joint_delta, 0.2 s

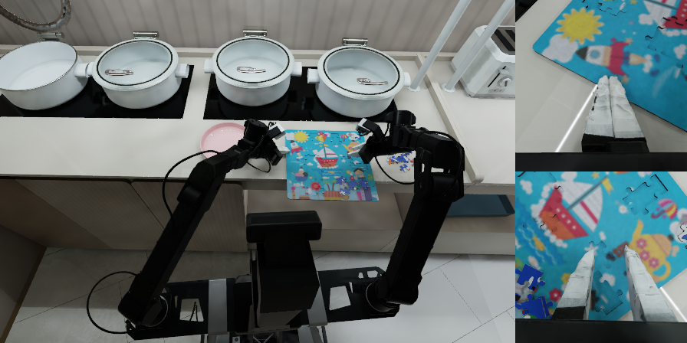R joints -12 120 -84 27 35 -49, 445 -324 51, 45 49 -74, 73 -69 -1, 32. L joints -36 151 -118 -1 -26 17, 490 -101 14, 36 -79 -50, -91 -41 -1, 0. Camera -113 44 809, 54 -4 -84, -6 -100 0

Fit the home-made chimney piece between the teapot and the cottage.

R496507446647554324501
